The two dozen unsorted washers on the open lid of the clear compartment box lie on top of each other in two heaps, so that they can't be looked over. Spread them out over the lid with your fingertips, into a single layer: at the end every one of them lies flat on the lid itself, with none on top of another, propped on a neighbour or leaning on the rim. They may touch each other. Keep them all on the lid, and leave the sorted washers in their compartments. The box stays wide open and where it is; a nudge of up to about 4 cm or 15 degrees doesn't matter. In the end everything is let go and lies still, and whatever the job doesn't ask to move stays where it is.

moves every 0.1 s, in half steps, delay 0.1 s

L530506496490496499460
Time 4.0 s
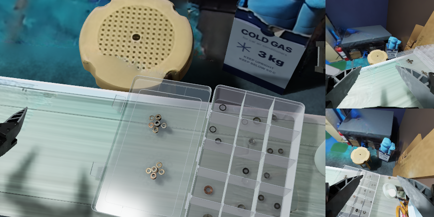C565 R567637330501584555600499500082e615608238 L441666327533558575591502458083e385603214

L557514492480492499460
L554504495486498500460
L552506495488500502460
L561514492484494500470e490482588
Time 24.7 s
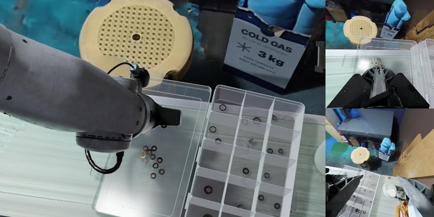C565 R567637330501584555600499500082e615608238 L499703338520590538598485484006e444579302

L510500529
L510500527
L512498527
L512498527
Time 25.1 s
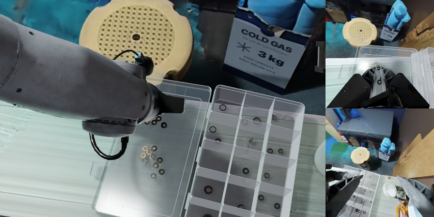C565 R567637330501584555600499500082e615608238 L500703342520590538598485484006e445580302

L512498527
L507492519
L504486512
L501476480
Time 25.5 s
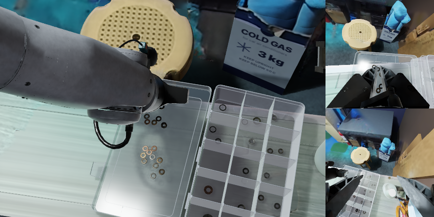C565 R567637330501584555600499500082e615608238 L501703346520591538598485484006e446580302

L498468454
L498478438
L497486446
L498492452e481496496
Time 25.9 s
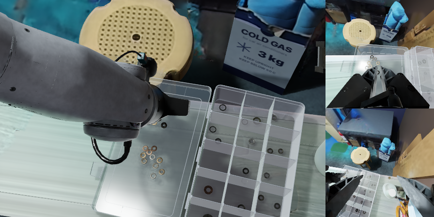C565 R567637330501584555600499500082e615608238 L501699337520590538598485484006e444576301

L498494468e482500498
L502498473
L501502476
L501504478
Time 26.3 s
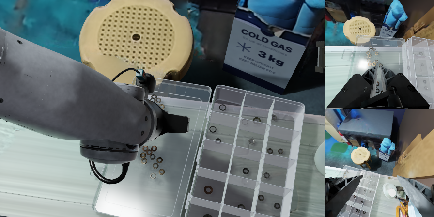C565 R567637330501584555600499500082e615608238 L501698330520590538598485484006e442576301

L500504484
L500504486
L500502488
L500502488
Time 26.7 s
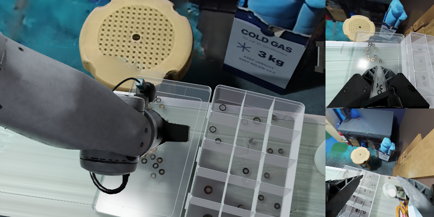C565 R567637330501584555600499500082e615608238 L501699327520590538598485484006e442576301

L500502488
L498504488
L499502494
hold
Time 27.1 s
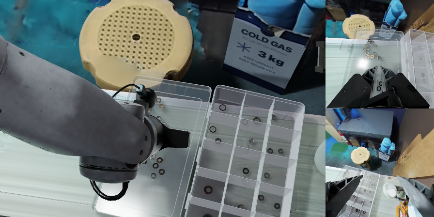C565 R567637330501584555600499500082e615608238 L501699325520590538598485484006e442576301

hold
hold
L503508504
L505514509
L506516511
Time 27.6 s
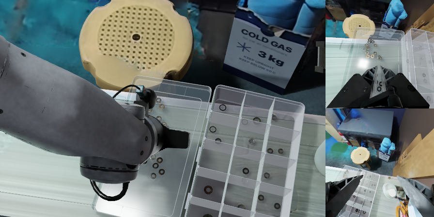C565 R567637330501584555600499500082e615608238 L501700325520590538598485484006e442577301

L506512511
L506506511
L508504513
L509500519
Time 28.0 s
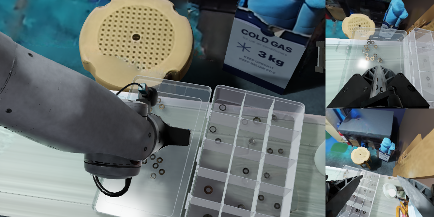C565 R567637330501584555600499500082e615608238 L502702328520590538598485484006e443579302

L509500523
L509498525
L509500525
L512500527
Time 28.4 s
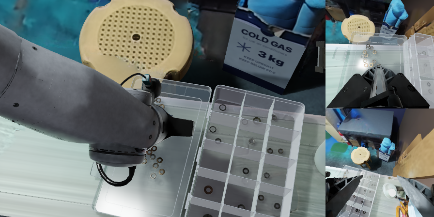C565 R567637330501584555600499500082e615608238 L503702332520590538598485484006e444580302

L512500527
L512498527
L509498525
L509498525
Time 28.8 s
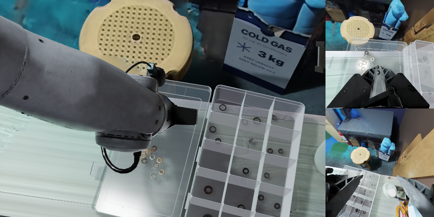C565 R567637330501584555600499500082e615608238 L505702337520590538598485484006e446581302

L509500525
L500494518
L491490511
L476490505
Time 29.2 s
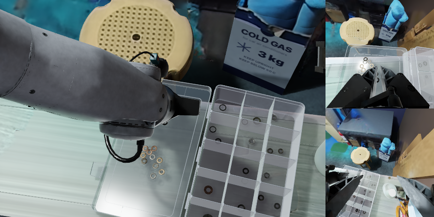C565 R567637330501584555600499500082e615608238 L506702340520590538598485484006e446581302

L466496503
L462504501
L464506505
L475508509
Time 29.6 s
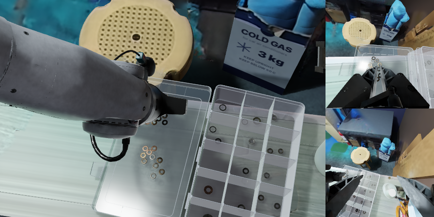C565 R567637330501584555600499500082e615608238 L500702341520590537598485484006e443580302

L488510514
L496508517
L500506516
L505502520e516500502
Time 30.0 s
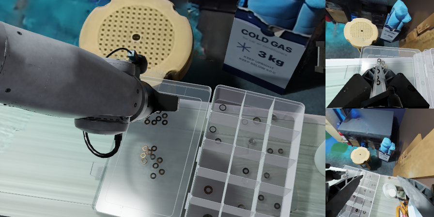C565 R567637330501584555600499500082e615608238 L497703343520590538598485484006e442581302

L507500519e516498502
L505498522
L505498522
L504492516
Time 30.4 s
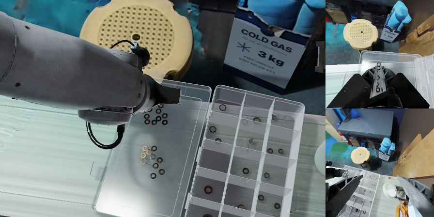C565 R567637330501584555600499500082e615608238 L498704347520590538598485484006e444581302

L503486510
L490474487
L477464467
L470470454
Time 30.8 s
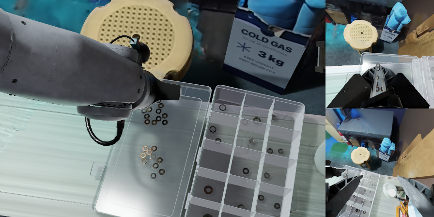C565 R567637330501584555600499500082e615608238 L497700344520590537598485484006e442578301

L472480457
L477486463
L482490474
L487492480
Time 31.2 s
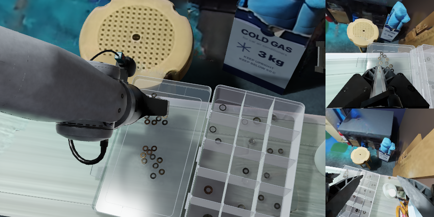C565 R567637330501584555600499500082e615608238 L493697337520590538598485484006e437573299

L487494482
L490494485
L490496489
L493496491
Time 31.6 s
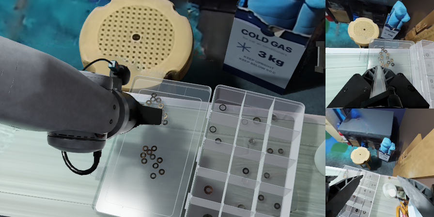C565 R567637330501584555600499500082e615608238 L491696333520590537598485484006e435572298

L493496491
L493496493
L491496493
L493496495
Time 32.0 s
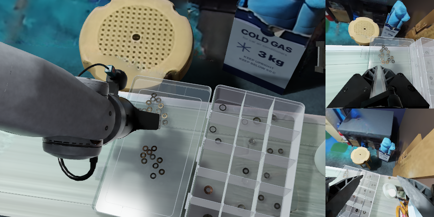C565 R567637330501584555600499500082e615608238 L490696331520590537598485484006e434571298

L496498499
hold
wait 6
L512508515
L524518529
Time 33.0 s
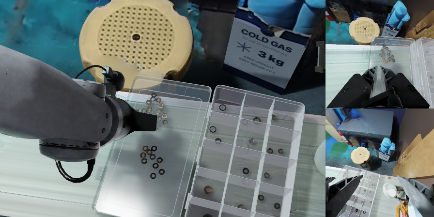C565 R567637330501584555600499500082e615608238 L489696332520590538598485485006e435572298

L535528538
L538532541
L531528534
L522524525
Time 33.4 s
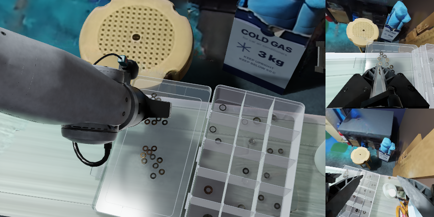C565 R567637330501584555600499500082e615608238 L495700339520590538598485485006e440576300

L514518516
L512512515
L510506515
L510504515
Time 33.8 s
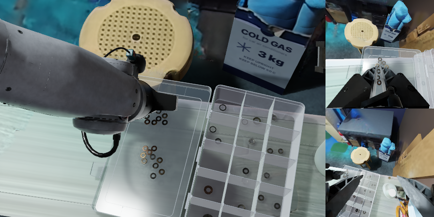C565 R567637330501584555600499500082e615608238 L497703344520590538598485484006e443580302

L510504515
L510502515
L508502515
L508502515
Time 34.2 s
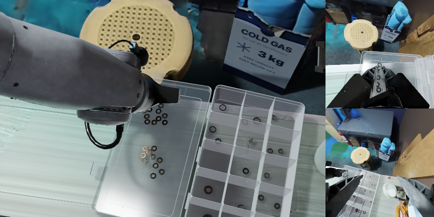C565 R567637330501584555600499500082e615608238 L498703347520590538598485484006e444581302

L508502513
L510502513
L509502509
L507502505
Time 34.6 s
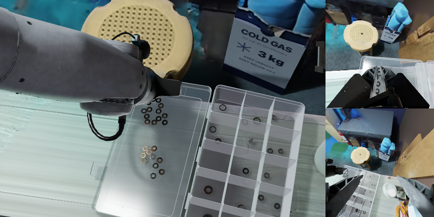C565 R567637330501584555600499500082e615608238 L499703350520590538598485485006e445581302

L504494501
L502486498
L489470491
L476460485
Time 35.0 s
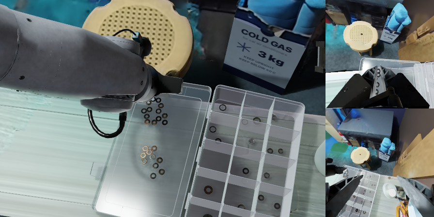C565 R567637330501584555600499500082e615608238 L499701350520590538598485484006e444580302

L465464481
L465472479
L467482480
L478486487
